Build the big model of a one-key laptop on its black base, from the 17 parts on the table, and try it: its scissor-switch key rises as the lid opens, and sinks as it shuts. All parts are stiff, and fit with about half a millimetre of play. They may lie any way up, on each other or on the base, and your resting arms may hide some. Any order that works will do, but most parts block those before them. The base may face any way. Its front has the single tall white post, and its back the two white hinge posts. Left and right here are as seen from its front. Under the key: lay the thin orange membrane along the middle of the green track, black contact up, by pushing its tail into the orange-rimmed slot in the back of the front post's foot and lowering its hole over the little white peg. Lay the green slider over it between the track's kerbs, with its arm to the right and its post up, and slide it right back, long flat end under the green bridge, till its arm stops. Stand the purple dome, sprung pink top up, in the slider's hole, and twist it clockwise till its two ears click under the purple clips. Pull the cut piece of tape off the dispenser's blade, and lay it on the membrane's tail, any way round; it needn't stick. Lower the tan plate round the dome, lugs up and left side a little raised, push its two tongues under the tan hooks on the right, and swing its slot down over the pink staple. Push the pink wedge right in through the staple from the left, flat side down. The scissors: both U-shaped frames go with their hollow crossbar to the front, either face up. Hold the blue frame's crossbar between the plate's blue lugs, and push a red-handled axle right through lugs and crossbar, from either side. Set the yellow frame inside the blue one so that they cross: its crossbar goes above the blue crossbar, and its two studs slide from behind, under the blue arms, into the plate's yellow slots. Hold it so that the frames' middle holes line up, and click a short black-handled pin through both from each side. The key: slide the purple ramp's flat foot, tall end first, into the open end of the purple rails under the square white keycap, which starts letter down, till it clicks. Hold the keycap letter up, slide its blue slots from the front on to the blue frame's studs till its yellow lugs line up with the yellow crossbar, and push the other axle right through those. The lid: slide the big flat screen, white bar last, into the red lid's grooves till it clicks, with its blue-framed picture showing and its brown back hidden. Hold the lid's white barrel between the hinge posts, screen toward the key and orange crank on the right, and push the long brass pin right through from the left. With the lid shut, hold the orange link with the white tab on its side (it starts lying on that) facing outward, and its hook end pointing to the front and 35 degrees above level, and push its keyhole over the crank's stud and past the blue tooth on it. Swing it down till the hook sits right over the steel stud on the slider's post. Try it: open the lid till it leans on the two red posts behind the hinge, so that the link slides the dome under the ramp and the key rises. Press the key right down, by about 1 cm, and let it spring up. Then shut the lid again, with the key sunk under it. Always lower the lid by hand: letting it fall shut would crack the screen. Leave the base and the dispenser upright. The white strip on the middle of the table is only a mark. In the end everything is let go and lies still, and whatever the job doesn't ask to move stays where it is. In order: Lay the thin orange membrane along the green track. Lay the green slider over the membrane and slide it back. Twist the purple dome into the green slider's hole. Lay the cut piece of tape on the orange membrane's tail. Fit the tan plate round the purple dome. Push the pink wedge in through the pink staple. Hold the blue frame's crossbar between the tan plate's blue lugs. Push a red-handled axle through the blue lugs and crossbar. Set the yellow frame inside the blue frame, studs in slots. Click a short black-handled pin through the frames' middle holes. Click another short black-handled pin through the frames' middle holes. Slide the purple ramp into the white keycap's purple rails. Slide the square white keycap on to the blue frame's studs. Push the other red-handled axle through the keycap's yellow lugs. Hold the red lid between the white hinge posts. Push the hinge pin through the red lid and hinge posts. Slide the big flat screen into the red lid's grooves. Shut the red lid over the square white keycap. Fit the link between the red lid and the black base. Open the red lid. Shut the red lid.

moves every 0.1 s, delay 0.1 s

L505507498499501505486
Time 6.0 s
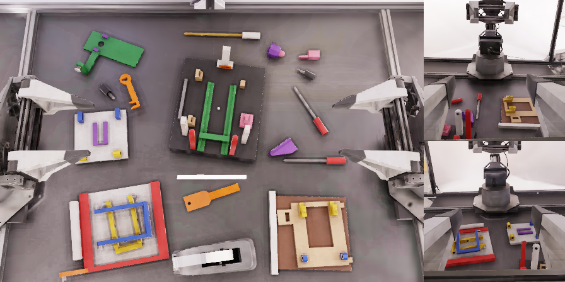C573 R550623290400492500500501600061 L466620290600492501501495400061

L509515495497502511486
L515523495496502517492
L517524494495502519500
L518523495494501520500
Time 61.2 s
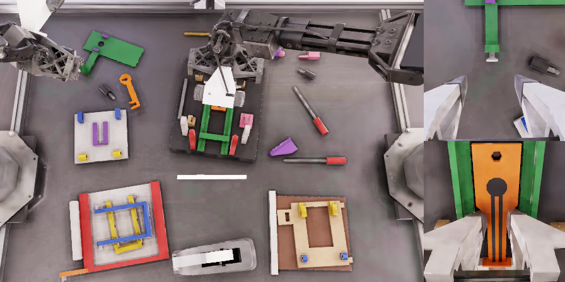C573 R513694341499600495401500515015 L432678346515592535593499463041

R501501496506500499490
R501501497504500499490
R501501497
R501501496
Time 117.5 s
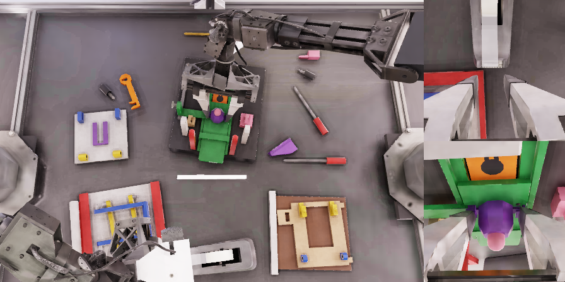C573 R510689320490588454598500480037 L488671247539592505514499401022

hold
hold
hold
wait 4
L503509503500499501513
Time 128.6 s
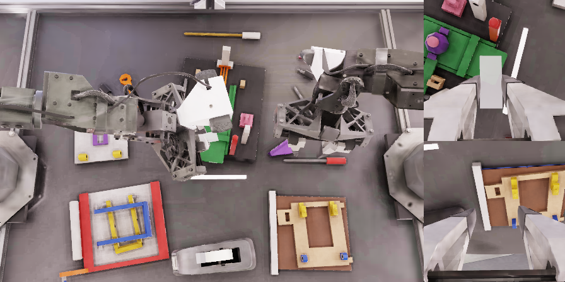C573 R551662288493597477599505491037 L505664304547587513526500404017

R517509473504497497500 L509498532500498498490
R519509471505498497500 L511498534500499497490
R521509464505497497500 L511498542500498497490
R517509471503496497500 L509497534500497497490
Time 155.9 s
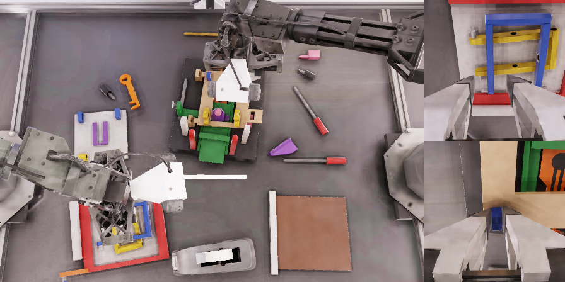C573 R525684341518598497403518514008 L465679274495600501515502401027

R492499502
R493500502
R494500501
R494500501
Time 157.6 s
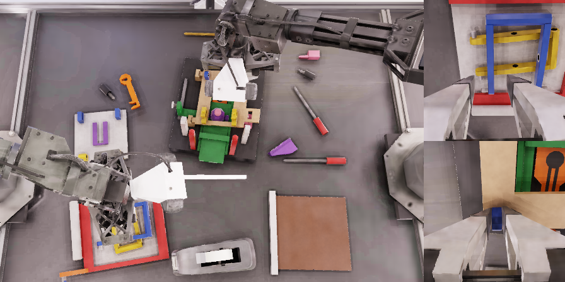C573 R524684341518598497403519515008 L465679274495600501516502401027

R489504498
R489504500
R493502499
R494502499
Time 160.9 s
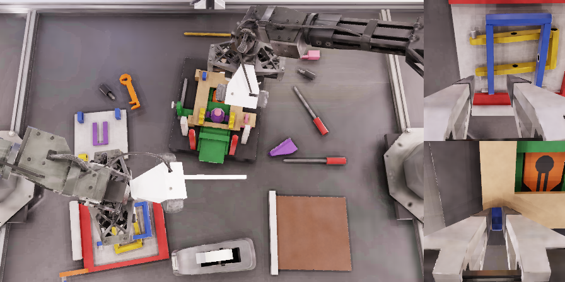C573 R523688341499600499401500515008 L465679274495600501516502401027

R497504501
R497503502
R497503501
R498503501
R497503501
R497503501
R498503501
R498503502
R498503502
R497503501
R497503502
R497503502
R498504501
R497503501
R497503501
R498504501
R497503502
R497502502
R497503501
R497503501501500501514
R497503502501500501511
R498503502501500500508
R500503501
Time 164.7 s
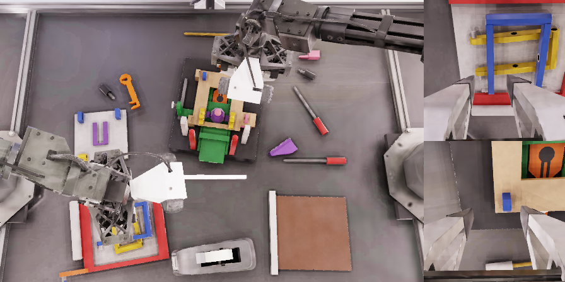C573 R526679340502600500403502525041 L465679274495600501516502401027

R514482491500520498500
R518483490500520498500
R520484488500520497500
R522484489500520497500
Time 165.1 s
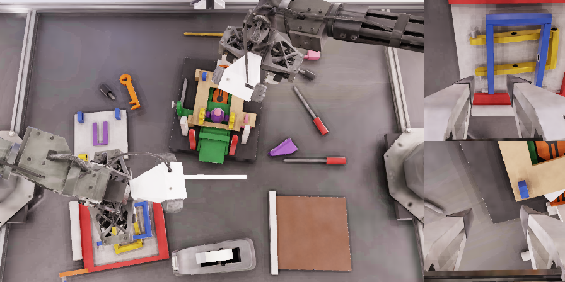C573 R531674338505600499414505550041 L465679274495600501516502401027

R523484489499521498500
R524484491499521498500
R525485494499522498500
R526487497499522497500
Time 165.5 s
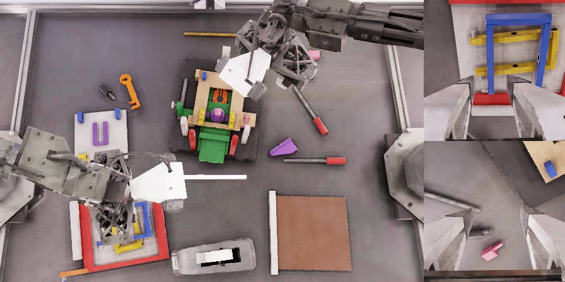C573 R538669334507600497430507571041 L465679274495600501516502401027

R527490499499522497500
R526492501499522497500
R524494501499522497500
R522494503499522497500
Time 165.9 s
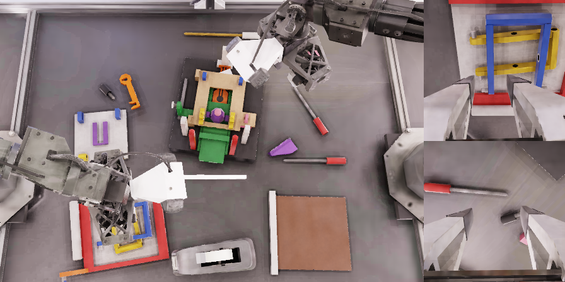C573 R546666334510599495453510588041 L465679274495600501516502401027

R521496503499522497500
R522498505499522497500
R521498505499521497500
R522499507499521497500
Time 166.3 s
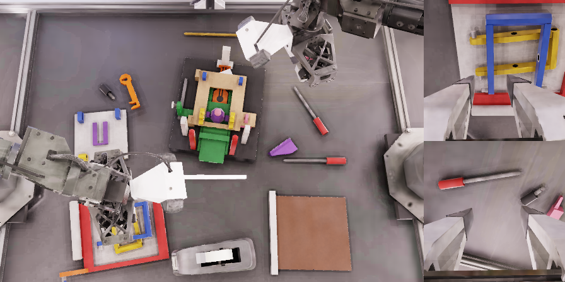C573 R553665336511599491478511597041 L465679274495600501516502401027

R522499509499522497500
R523500509499522497500
R524500510499522497500
R524501510499522498500
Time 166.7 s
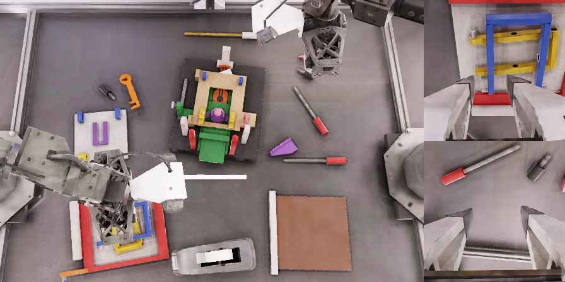C573 R560664339512599488506511599041 L465679274495600501516502401027

R524501510499522498500
R522501509499522497500
R521501509499522497500
R518502508499522497500
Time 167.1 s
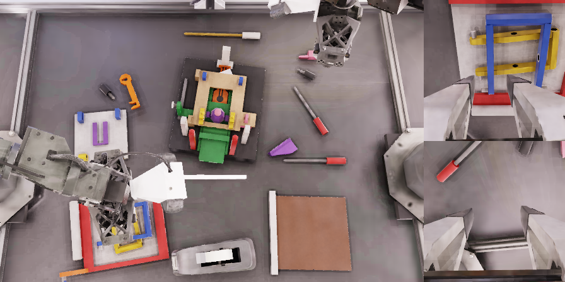C573 R567665343512598484533511594041 L465679274495600501516502401027

R517503508499522497500
R515504509499522497500
R513505510499522497500
R512507511499522497500
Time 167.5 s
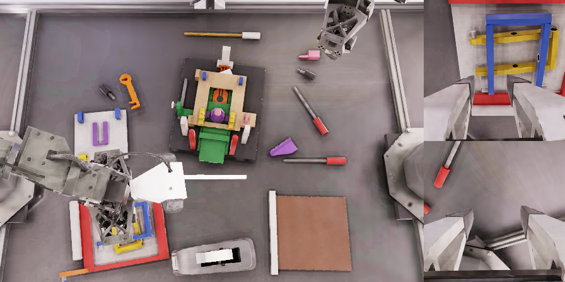C573 R571665346510598481558510581041 L465679274495600501516502401027

R510510512499522498500
R507512514499522498500
R505513515499522498500
R501515517499522498500
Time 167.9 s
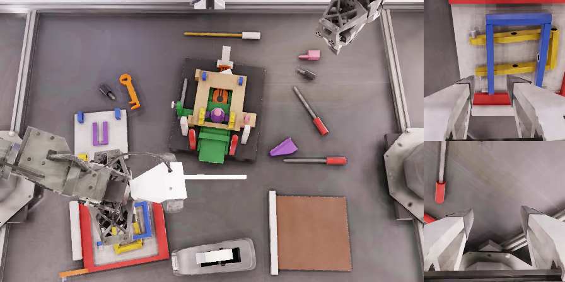C573 R574669350508597478578508562041 L465679274495600501516502401027

R498516518500521498500
R494517518500521498500
R492518518500521498500
R491518518500522498500
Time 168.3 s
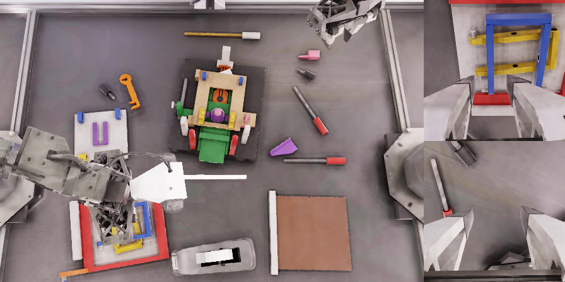C573 R573675355505597475592505539041 L465679274495600501516502401027

R491517517500522498500
R494510513500514499500
R496509512500512499500
R497509514501513499500
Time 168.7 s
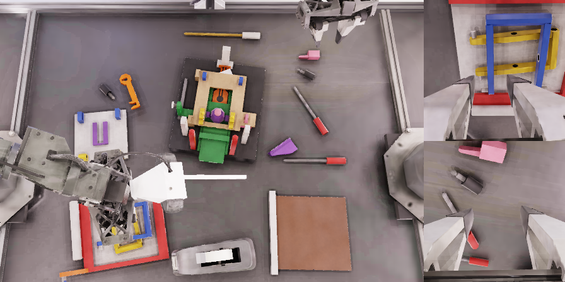C573 R569679358503596473598503520041 L465679274495600501516502401027

R498510516501514499500
R503508517502511499500
R500500500500500500500
R500500500500500500500
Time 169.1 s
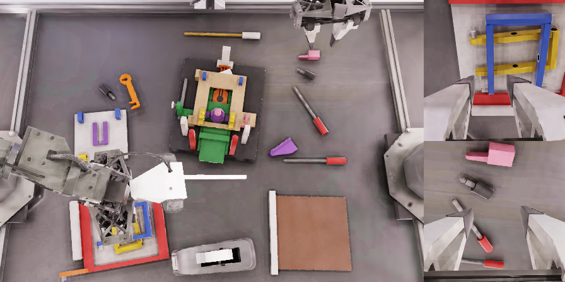C573 R567681357502596472599502512041 L465679274495600501516502401027

R502499501
R501499501
R502498501
R502501503503502500500
R503506506510505498500
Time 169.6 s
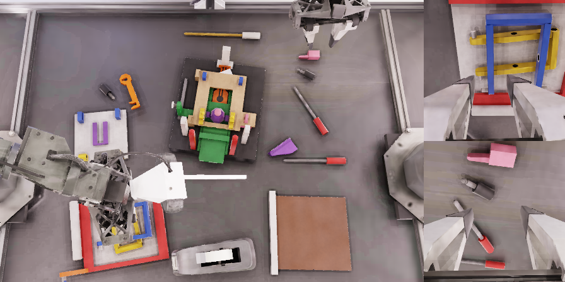C573 R567681357502596472599502513041 L465679274495600501516502401027

R504511510519509498500
R504511511524511500500
R500508509524509502500
R499505506518505502500
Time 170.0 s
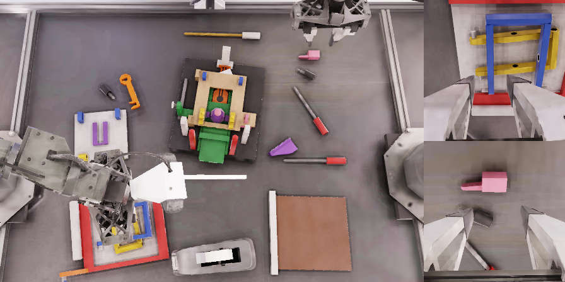C573 R568686361501600496600499498041 L465679274495600501516502401027

R500502502510501501500
R501500500504499500500
R502499499
R502499499
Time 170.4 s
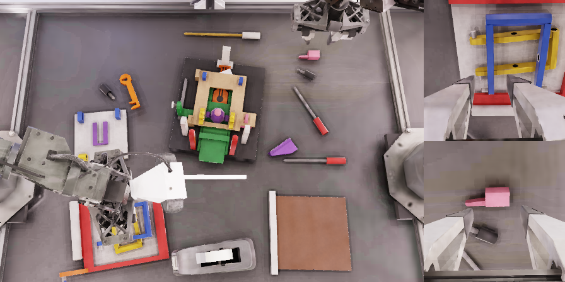C573 R568686362500600504600500496041 L465679274495600501516502401027

R502499499
R501498499
R501498499
hold
hold
R502499498
R501498499
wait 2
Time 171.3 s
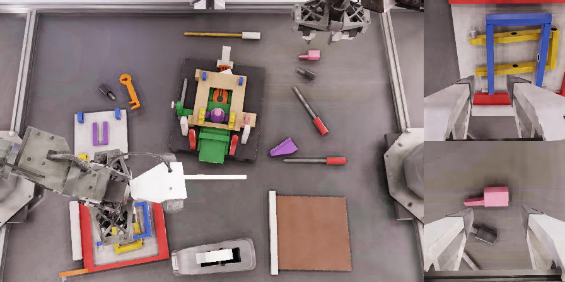C573 R568686362500600505600500497041 L465679274495600501516502401027

hold
R502508499
R504517499499499499500
R504524502
R504528503
R504522503
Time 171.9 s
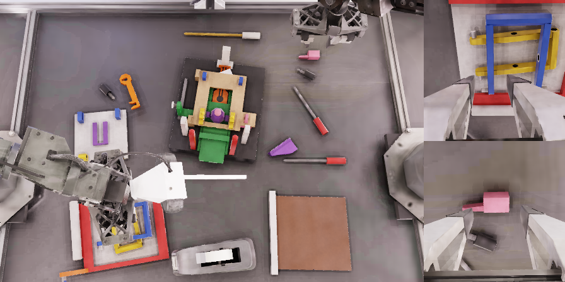C573 R568692362500600505600500498041 L465679274495600501516502401027

R504520503
R505519503
R505517502
R504514501
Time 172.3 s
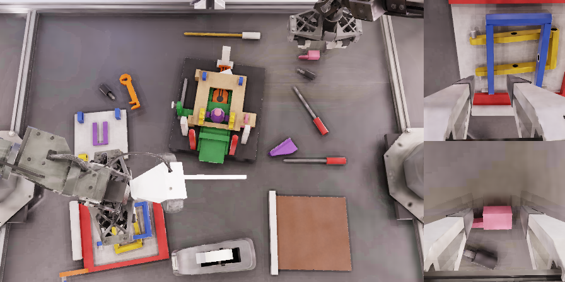C573 R568697363500600505600500498041 L465679274495600501516502401027

R505514501
R505513501
R505511500
R505508501
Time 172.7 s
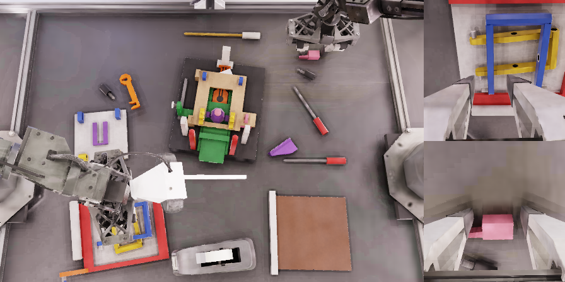C573 R568700363500600505600500498041 L465679274495600501516502401027

R505506500
R502503501
R500500501500501500500
hold
R500500502
R500501502
R500500502
R501501502
R500500502
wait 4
R501500502
hold
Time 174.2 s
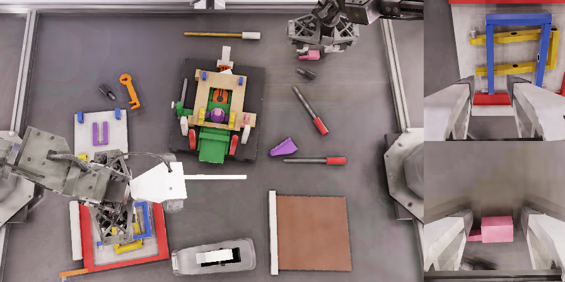C573 R568700363500600505600500497041 L465679274495600501516502401027

R500501501500500500471
R500501501500500500471
R500500501500500500483
R500500501500500500488
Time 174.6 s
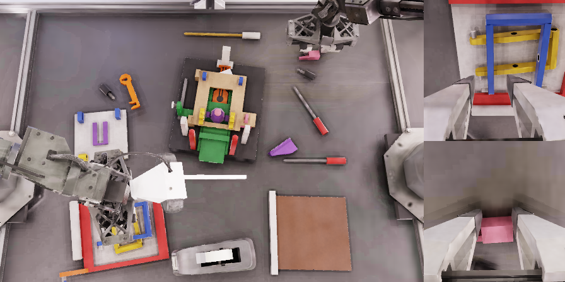C573 R568700363500600505600500497025 L465679274495600501516502401027

R500501501500500500488
R500500502500500500488
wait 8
R500492496
R500483492
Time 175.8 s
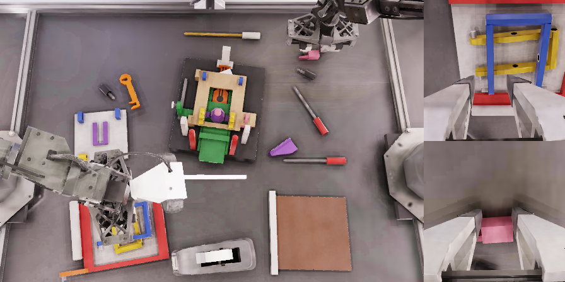C573 R568700363501600504600499497025 L465679274495600501516502401027

R501476494504502500490
R503474496509503499490
R505480498515505497490
R506486498518505495490
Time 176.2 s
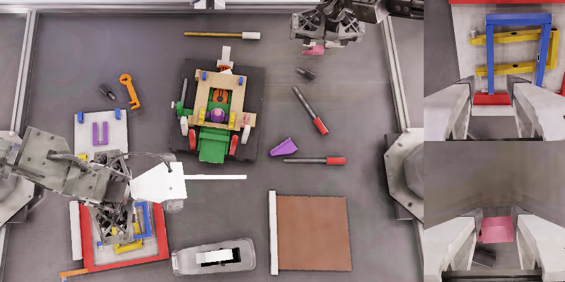C573 R569692363503599513600498491025 L465679274495600501516502401027

R507490501519506495490
R508491502519505494490
R509494503519505494490
R509497502519505494490
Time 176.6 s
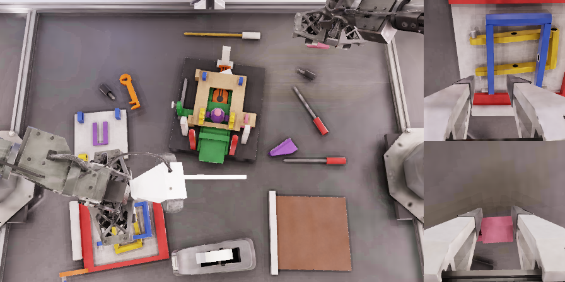C573 R572690365512593535598495479025 L465679274495600501516502401027

R508500502519505494490
R507502501518504493490
R507504501518504492490
R508507500518505491490
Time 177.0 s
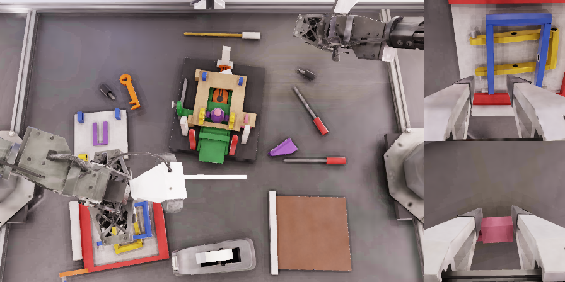C573 R574689367521582554595496468025 L465679274495600501516502401027

R508508500519505492490
R509510500519505491490
R508510501519505491490
R508510501519506491490
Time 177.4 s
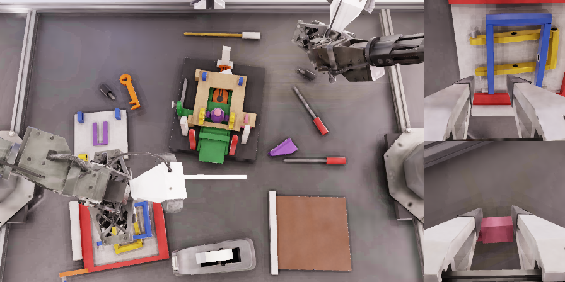C573 R576692369533565568590499457025 L465679274495600501516502401027

R508509501518506492490
R507507501517505492490
R505504502514504493490
R503503502513504494490
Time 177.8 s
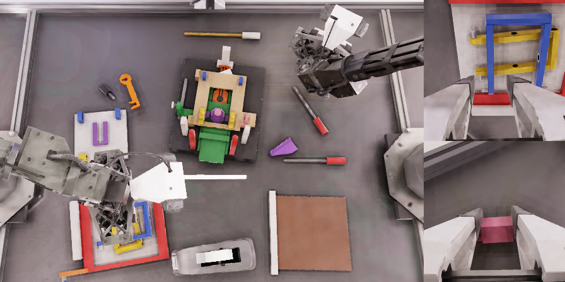C573 R578695370544548576586501450025 L465679274495600501516502401027

R503503502514504495490
R502502500510502496490
R502499499505501497490
R502498499
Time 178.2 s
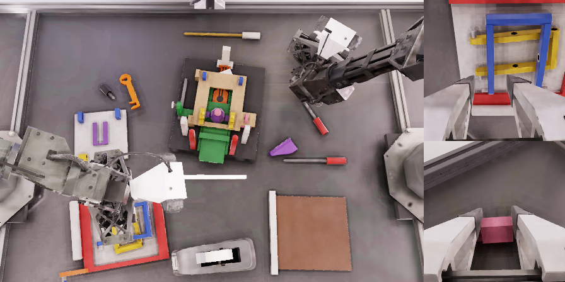C573 R579697370549538579584503446025 L465679274495600501516502401027

R501498499
R501498498
R502499498
R502498498
R501498499
R501498499
R501498498
R502499498
R502498498
R502499498
R502499498
R501498498
R501498498
R501499498501500499514
R502498498501500499511
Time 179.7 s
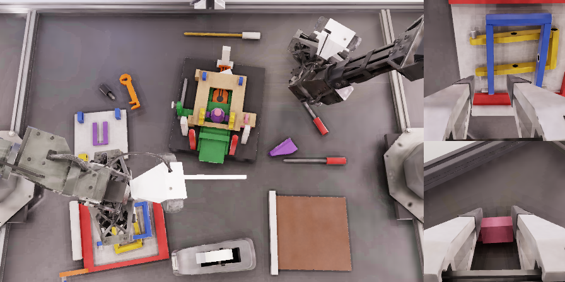C573 R579697370549538579584503446027 L465679274495600501516502401027

R501498499501500499508
R501498499
R502498498
R502498498
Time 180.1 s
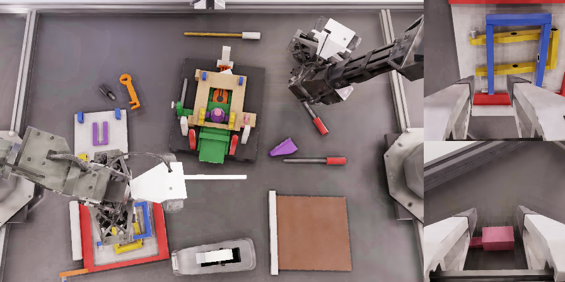C573 R579697371549538578584503446035 L465679274495600501516502401027

R502498498
R501499498
R502498498
R502499498
R501499498
R501499498
R501499498
R501499498
R501499498
R501499498
R501499498
hold
R501499498
R500490496
R499481494501499499500
R499474495499495498500
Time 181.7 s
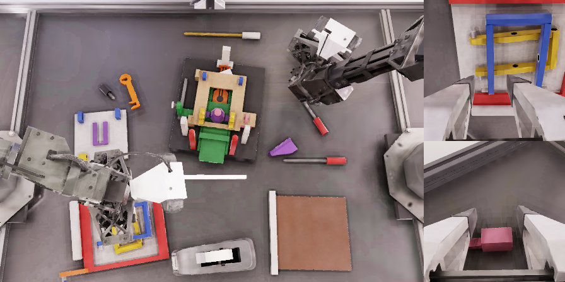C573 R579695370550537579584504445035 L465679274495600501516502401027

R501473495496492498500
R503480497493487497500
R503485499491483497500
R505488499490482496500
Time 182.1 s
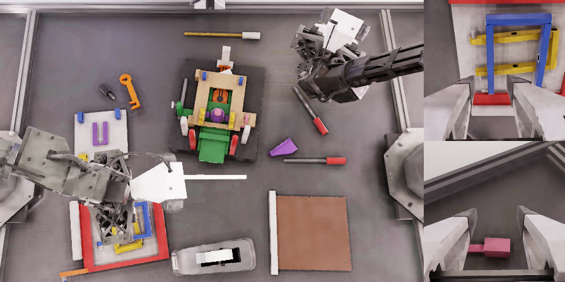C573 R578687369539542582591498458035 L465679274495600501516502401027

R506488499489482496500
R505487499489481496500
R505487498489481497500
R505488498489481497500
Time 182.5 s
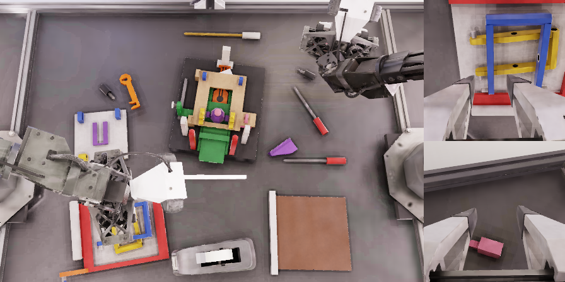C573 R579682369522552583598490481035 L465679274495600501516502401027

R505490497489481497500
R504491498489481497500
R504493497489482497500
R504496497489483498500
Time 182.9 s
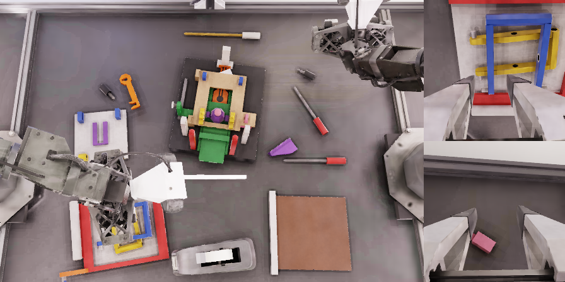C573 R579678369505562578599485506035 L465679274495600501516502401027

R503497497490483498500
R503499498491485499500
R501499499492487500500
R500502498492488500500
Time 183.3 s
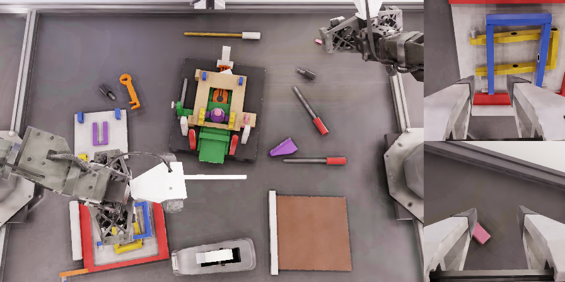C573 R580677368492570570595483528035 L465679274495600501516502401027

R500503497492488499500
R499503498493489500500
R499501500494492501500
R499501501495494502500
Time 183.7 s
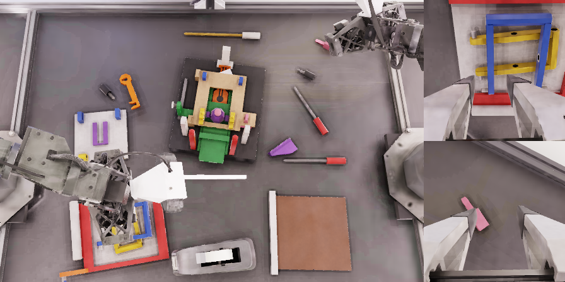C573 R581678367485577562589483543035 L465679274495600501516502401027

R498501502496494502500
R498500503496494502500
R498500503496495502500
R498501503496496502500
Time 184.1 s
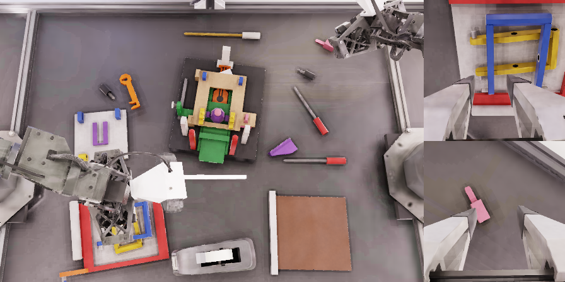C573 R582680366480581555583484553035 L465679274495600501516502401027

R499502504496496502500
R499503504496495502500
R500504505496496502500
R499506504495495501500
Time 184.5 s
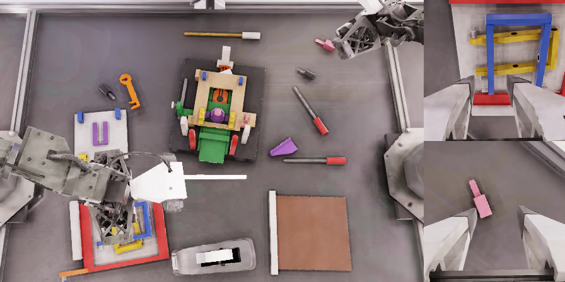C573 R582681366476584549578487561035 L465679274495600501516502401027

R499506503495493501500
R500507503494492500500
R500507504493492501500
R501509504492490500500
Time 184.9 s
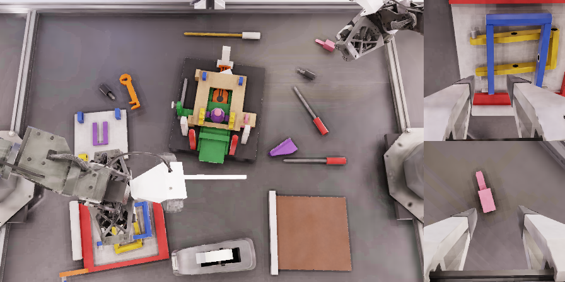C573 R582684366472588539569490571035 L465679274495600501516502401027

R500508504493491500500
R500508503493491500500
R499504504496495501500
R500504504496495500500
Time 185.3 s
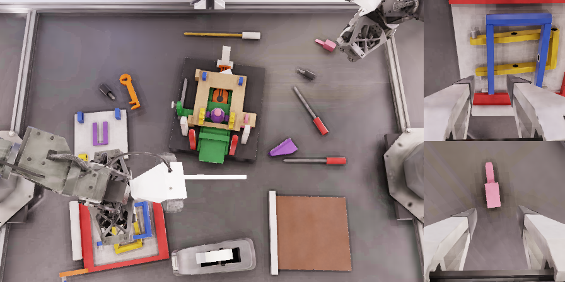C573 R582687365469591527560496580035 L465679274495600501516502401027

R500505504496493500500
R500506503496493500500
R500503503498497500500
R499501503
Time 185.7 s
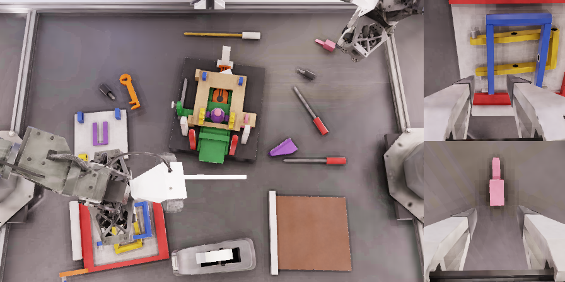C573 R583689365468593520553500585035 L465679274495600501516502401027

R499500504
R499499504
R499499505
R498500503
R498499504
R499499504
R498499503
R499499504
R499499504
R499499504
R499499504
R499499504
R499500503
R499500502
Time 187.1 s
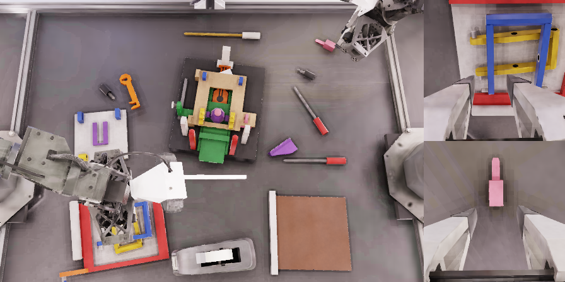C573 R583689365468593520553500585035 L465679274495600501516502401027

R499499502
R499499502
R499499502
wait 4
R495508502500499501494
R491516503500499501494
R493514502
R492513501
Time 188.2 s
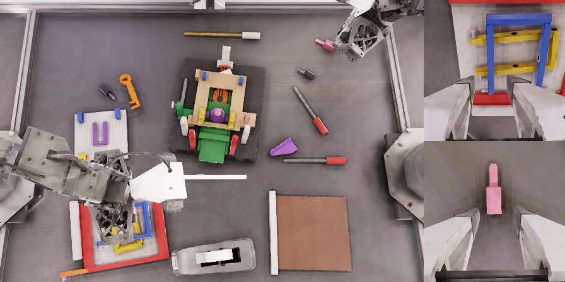C573 R581693367467592520553500585030 L465679274495600501516502401027

R492513502
R493514502
R494510501
R495508500
